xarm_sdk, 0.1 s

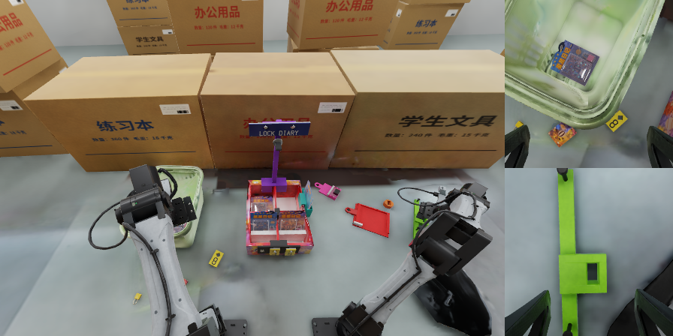R 346 -624 52, 32 -20 -93, -49 -87 2, 71. L 247 313 273, 42 17 -89, 38 -92 0, 95. Camera -71 69 822, 68 1 -73, -1 -100 -2
right.set_servo_cartesian([346.0, -624.1, 52.1, 178.7, -22.2, -29.1])
right.set_gripper_position(615)
left.set_servo_cartesian([247.0, 313.1, 272.7, 180.0, -26.8, 22.6])
left.set_gripper_position(825)

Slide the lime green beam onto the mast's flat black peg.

right.set_servo_cartesian([347.4, -619.7, 25.8, 179.3, -20.5, -29.2])
right.set_gripper_position(620)
left.set_servo_cartesian([247.1, 313.1, 272.6, 180.0, -26.9, 22.6])
left.set_gripper_position(830)
